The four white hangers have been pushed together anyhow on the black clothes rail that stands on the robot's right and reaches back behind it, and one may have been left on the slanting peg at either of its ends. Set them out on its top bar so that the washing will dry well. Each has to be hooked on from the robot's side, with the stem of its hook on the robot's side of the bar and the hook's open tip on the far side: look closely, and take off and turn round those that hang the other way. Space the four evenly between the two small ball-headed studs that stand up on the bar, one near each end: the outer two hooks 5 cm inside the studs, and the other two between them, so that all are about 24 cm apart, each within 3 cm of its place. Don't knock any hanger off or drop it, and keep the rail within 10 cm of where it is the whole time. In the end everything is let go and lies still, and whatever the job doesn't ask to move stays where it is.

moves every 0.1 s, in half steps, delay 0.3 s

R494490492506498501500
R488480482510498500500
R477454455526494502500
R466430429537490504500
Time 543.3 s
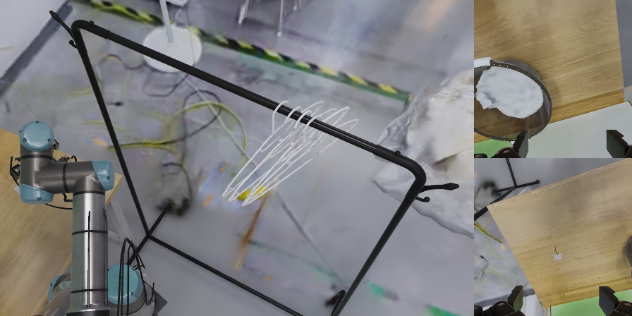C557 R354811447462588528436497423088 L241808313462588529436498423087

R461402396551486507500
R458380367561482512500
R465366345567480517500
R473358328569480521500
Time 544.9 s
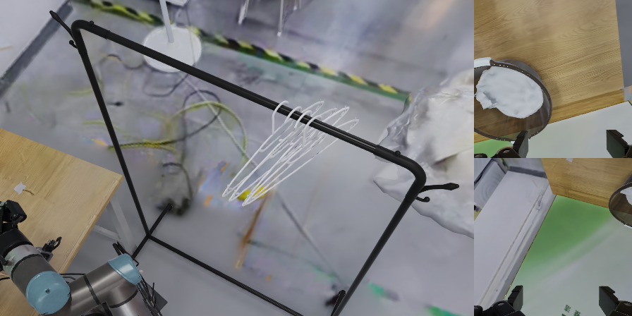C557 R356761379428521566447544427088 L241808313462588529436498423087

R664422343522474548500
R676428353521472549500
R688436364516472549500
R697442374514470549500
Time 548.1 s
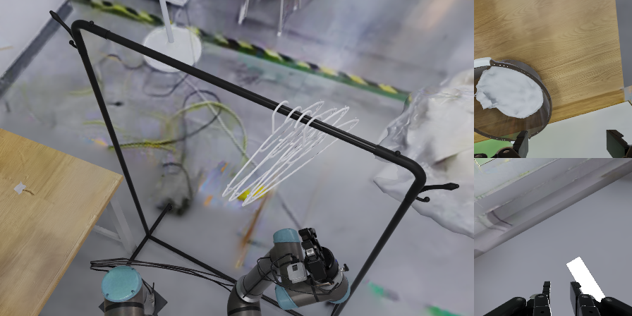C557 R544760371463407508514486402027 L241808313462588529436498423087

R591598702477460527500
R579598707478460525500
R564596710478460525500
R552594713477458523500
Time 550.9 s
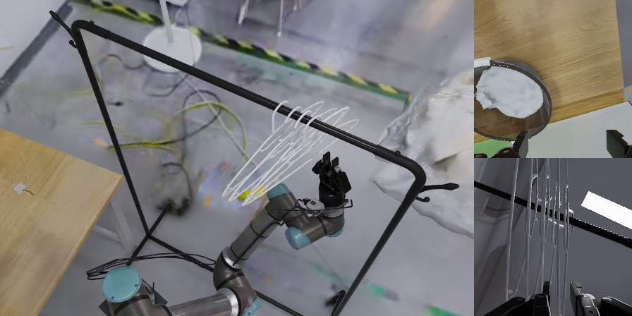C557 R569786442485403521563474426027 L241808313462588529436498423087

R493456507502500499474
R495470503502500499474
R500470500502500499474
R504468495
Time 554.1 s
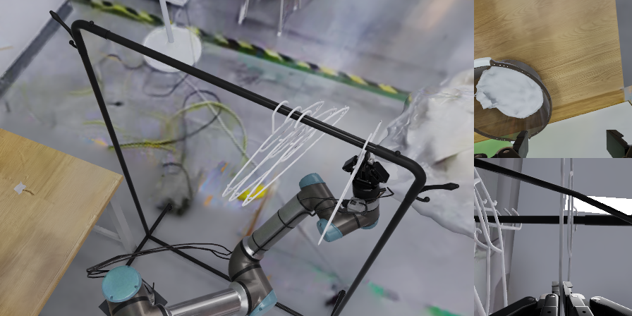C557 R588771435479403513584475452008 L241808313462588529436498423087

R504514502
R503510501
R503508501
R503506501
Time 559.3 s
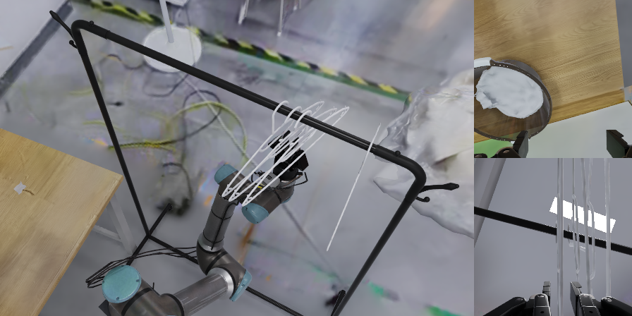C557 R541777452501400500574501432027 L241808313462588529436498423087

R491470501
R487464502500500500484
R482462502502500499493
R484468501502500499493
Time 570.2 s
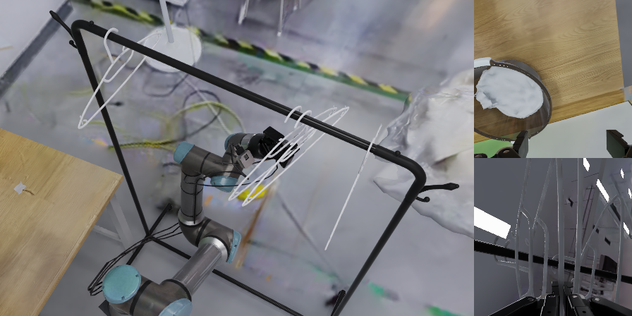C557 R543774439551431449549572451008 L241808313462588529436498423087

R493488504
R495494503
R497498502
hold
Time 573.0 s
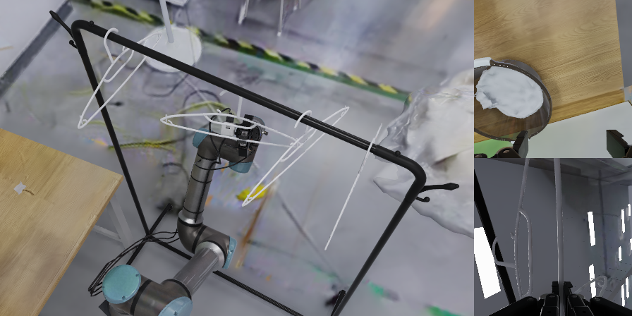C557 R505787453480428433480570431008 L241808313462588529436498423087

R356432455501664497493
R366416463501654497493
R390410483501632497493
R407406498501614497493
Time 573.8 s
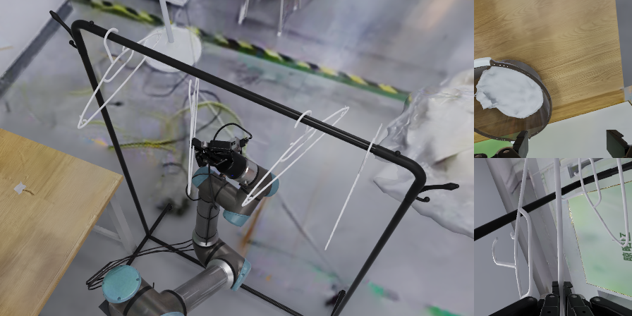C557 R472773444430429503429570502008 L241808313462588529436498423087

R493494582499548498493
R498516576499538498493
R502536557499526498493
R504548541500516500493
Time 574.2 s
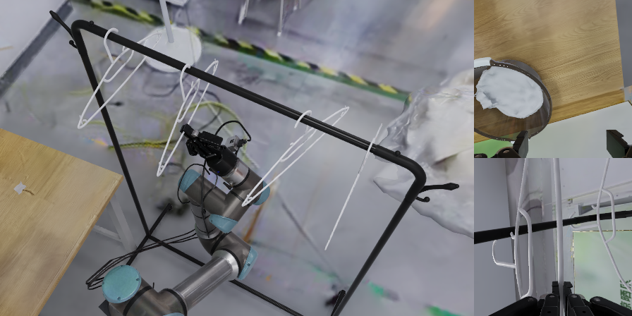C557 R467766451434429524433570523008 L241808313462588529436498423087

R503548527500508500493
R505544518
R504532509
R502520506
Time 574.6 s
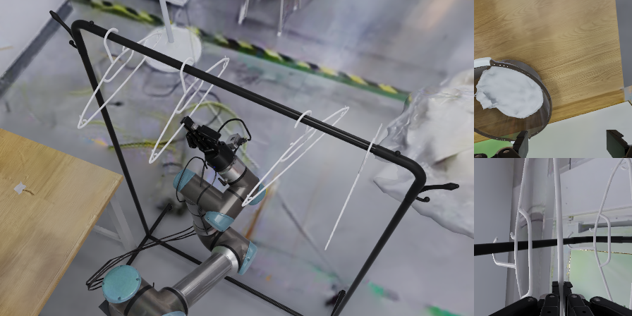C557 R467769459437429532437571531008 L241808313462588529436498423087

R501512502
R501506502
hold
hold
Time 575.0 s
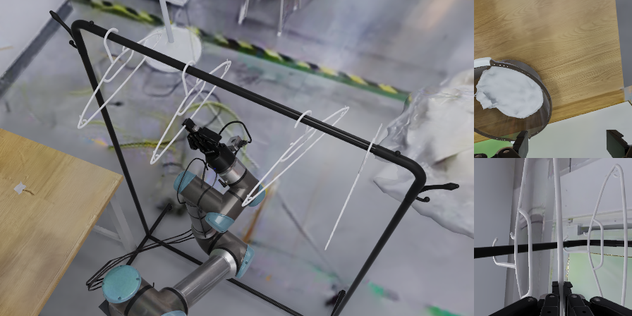C557 R468773460438429533437571532008 L241808313462588529436498423087

hold
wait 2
R500502500500500500514
R500504500500500500506
R500504500500500500506
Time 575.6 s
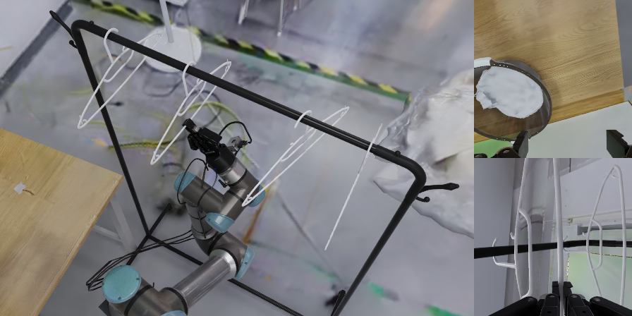C557 R468774460438429533437571532008 L241808313462588529436498423087

R500504500500500500506
R508514494500500500514
R519522489500500500510
R546548476501502502513
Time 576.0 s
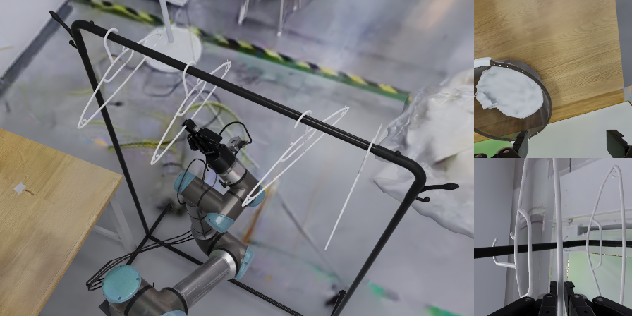C557 R468774460438429533437571532015 L241808313462588529436498423087

R572570464503502505513
R603580452511506517506
R626580447519508528500
R657564440534514550500
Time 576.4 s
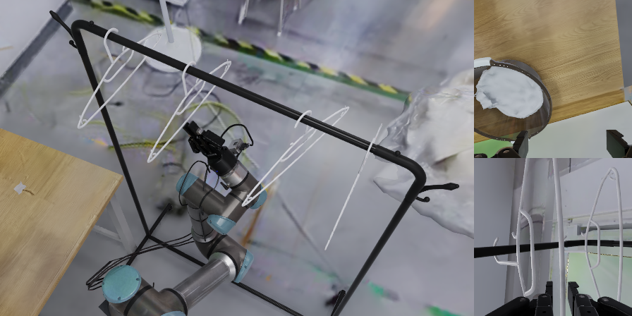C557 R470777459438429533437571532024 L241808313462588529436498423087

R684548436547520570500
R708528432563526586500
R725516430572528596500
R734508431580530600500
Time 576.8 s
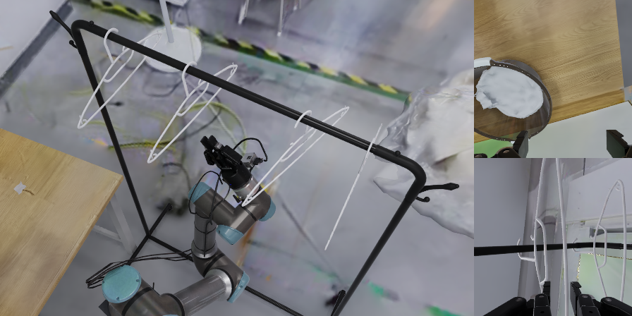C557 R484786454447420529431561539027 L241808313462588529436498423087

R739504433585528602500
R719502439582526592500
R698502446575522582500
R652500457559516562500
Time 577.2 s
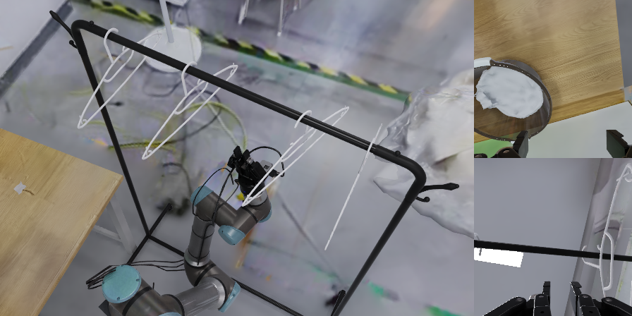C557 R510787445483402506421518559027 L241808313462588529436498423087

R614500469546512546500
R573500480529506529500
R543500488518504517500
R523498494510502508500
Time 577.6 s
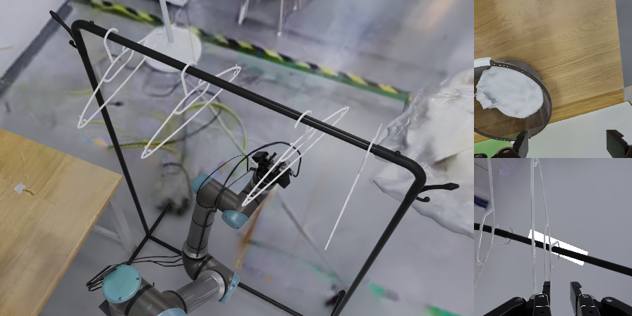C557 R534787438516404475429472565027 L241808313462588529436498423087

R511498498505500504500
R504498499
hold
hold
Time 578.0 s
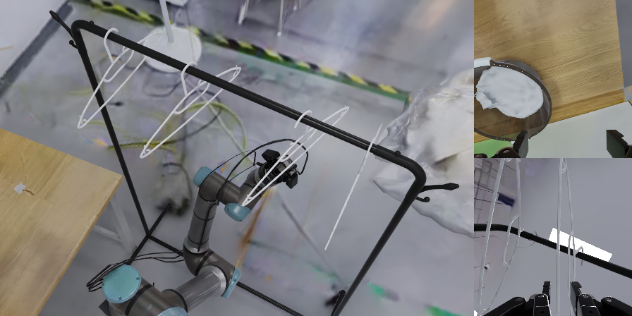C557 R541788436524409466434459563027 L241808313462588529436498423087

hold
hold
hold
hold
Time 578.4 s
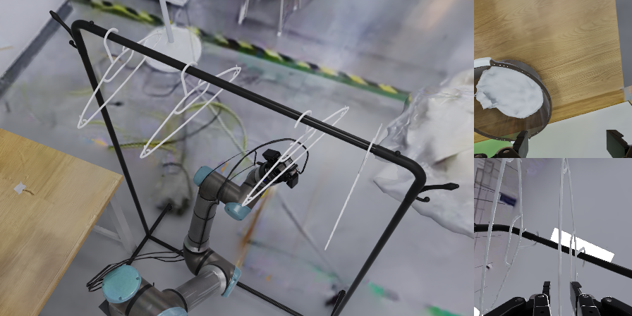C557 R541788436525410465434458562027 L241808313462588529436498423087

hold
R502490499
R504478495
R511458488
R517440479
R519434475
R518434473
R516444477
R514454481
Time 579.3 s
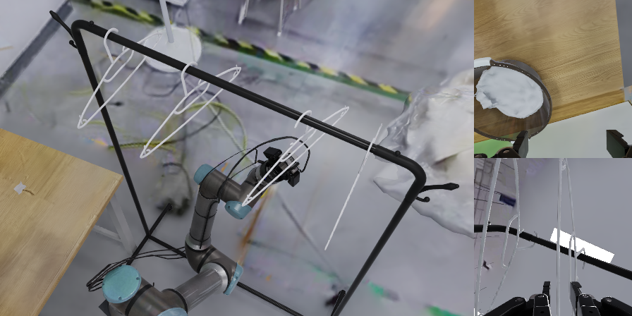C557 R542783435525409465434458562027 L241808313462588529436498423087

R510470486501500502474
R506480491501500502474
R504480495501500502474
R503474498
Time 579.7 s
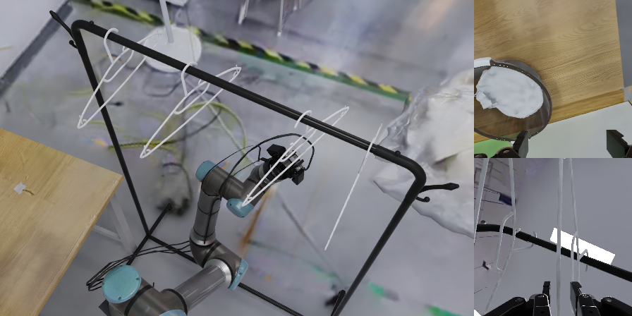C557 R544776433525409465434458562027 L241808313462588529436498423087

R504468499500500500483
R503464501500500500493
R503472501500500500493
R502480499500502500493
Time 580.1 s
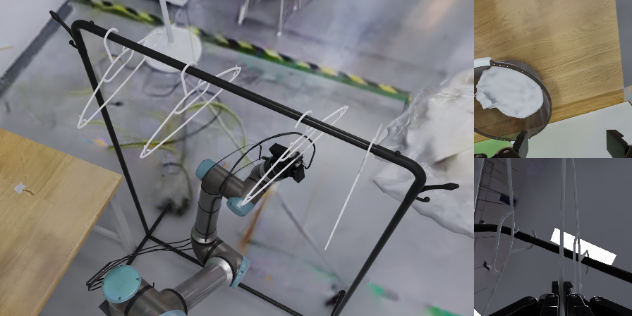C557 R544773432525410465434458562008 L241808313462588529436498423087

R502488499
R502494499
hold
hold
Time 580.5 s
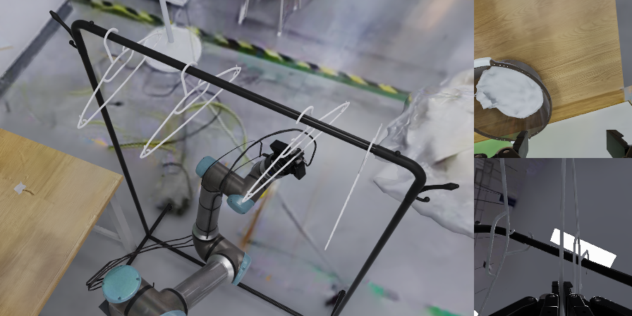C557 R545770432525410465434458562008 L241808313462588529436498423087

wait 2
R502490506500496500493
R506478515499490498493
R511470534499482498493
R516464552499474498493
R520480569498464497493
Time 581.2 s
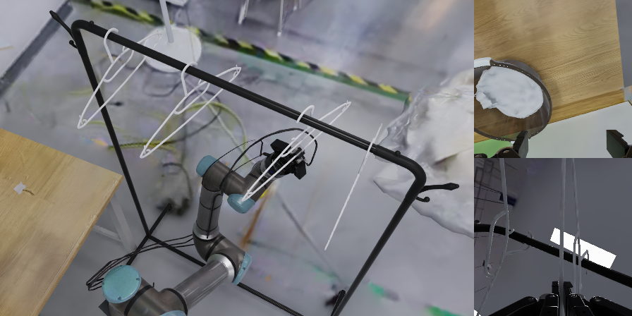C557 R545769432525410465434458562008 L241808313462588529436498423087

R522498579498458497493
R515526579499446498493
R507550575499436498493
R488572557500416500493
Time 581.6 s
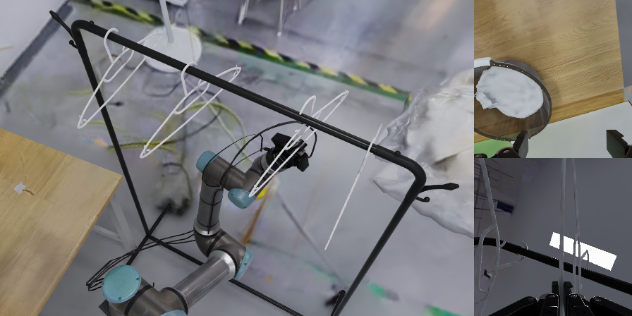C557 R547765437527409468428459556008 L241808313462588529436498423087

R472590541500398500493
R451596514500372500493
R433600494498352501493
R424590477498338501493
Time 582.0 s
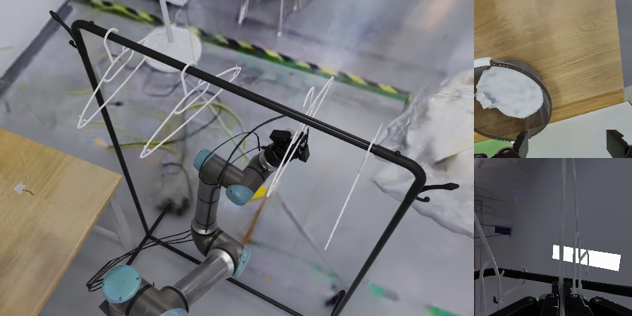C557 R548770445533409476416460536008 L241808313462588529436498423087

R418580464499330503493
R418564454499324503493
R416550448498316504493
R416532441498310504493
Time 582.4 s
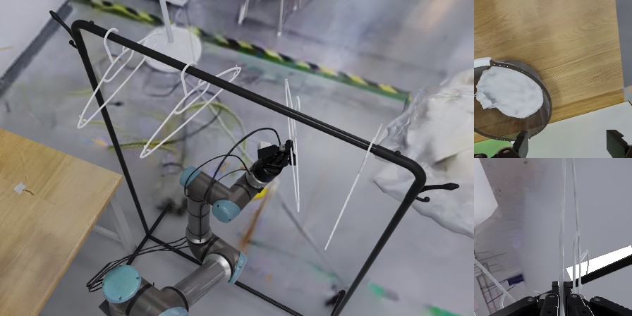C557 R541780446540408498409461486008 L241808313462588529436498423087

R415516434495302503493
R416494426495294503493
R415474420495286503493
R417446416492282503493
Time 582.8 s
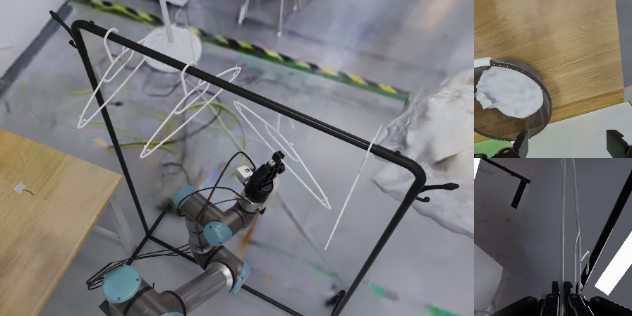C557 R533785441533408521434462435008 L241808313462588529436498423087

R418420411492276503493
R431400423491284501493
R442386435490294500493
R459384460489308498493
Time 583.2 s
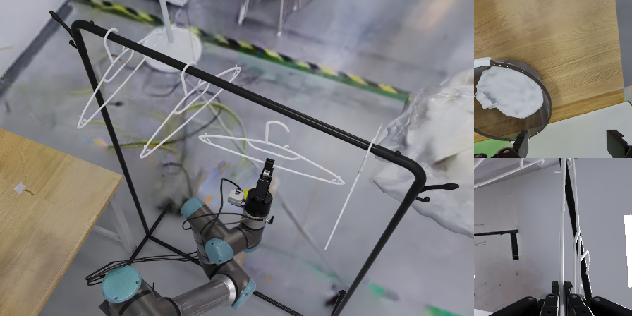C557 R526783434515407534481463409008 L241808313462588529436498423087

R476386485488324496493
R496406515488344496493
R511428541488364496493
R521466553491392497493
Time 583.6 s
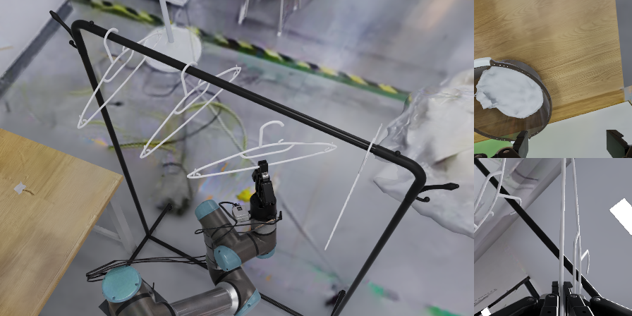C557 R521775429493407536535464413008 L241808313462588529436498423087

R525500558493420497493
R521530549496450498493
R517548539497470499493
R513552527498484501493
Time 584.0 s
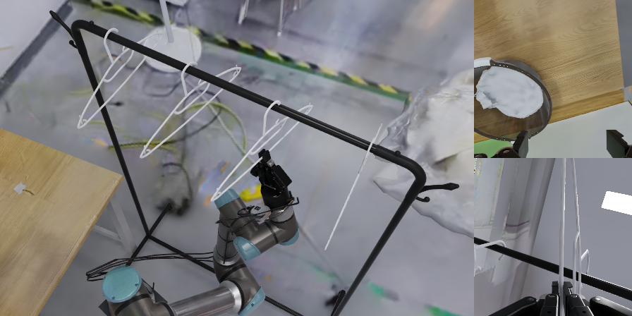C557 R521766431473408529574461446008 L241808313462588529436498423087

R510548518498492501493
R506534513
R504522507
R503514505
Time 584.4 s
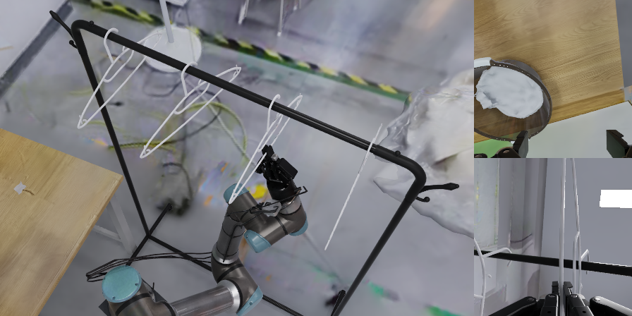C557 R523770436468409526582459459008 L241808313462588529436498423087

R502508503
R501506504
R501504504
R501504504
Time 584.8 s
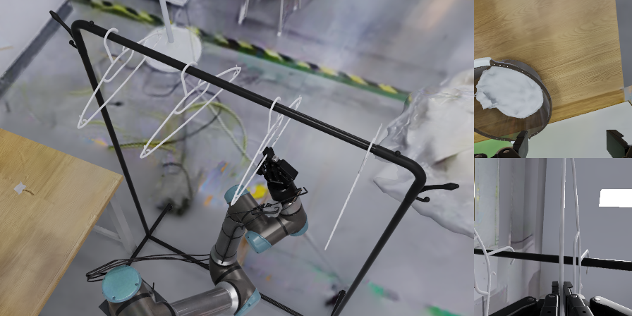C557 R524773437467409526582459460008 L241808313462588529436498423087

hold
hold
hold
hold
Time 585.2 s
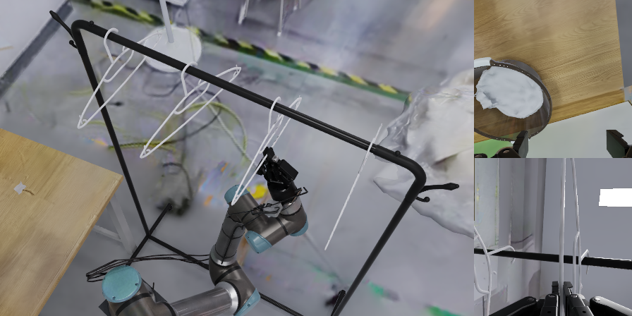C557 R524773437468409526582459460008 L241808313462588529436498423087

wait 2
R501500497500500500514
R501502497500500500506
R504514495500500500525
R509526492500500500525
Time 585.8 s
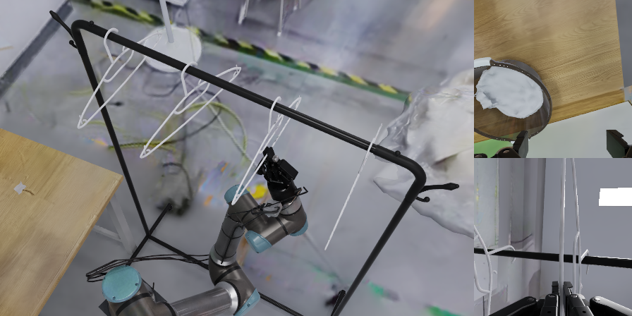C557 R524774438468409526582460460008 L241808313462588529436498423087

R521564481502500499521
R533596473502500499516
R539620469502500499509
R543634466
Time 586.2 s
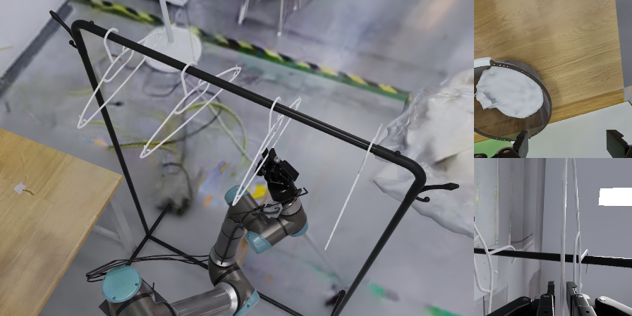C557 R524775437468409526582460460020 L241808313462588529436498423087

R535618474
R529596478
R519564485
R512540489
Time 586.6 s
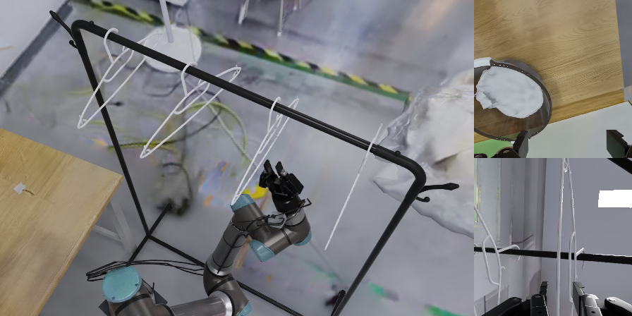C557 R528788434467409525582459460033 L241808313462588529436498423087

R508522494
R505512497
R503506498
hold
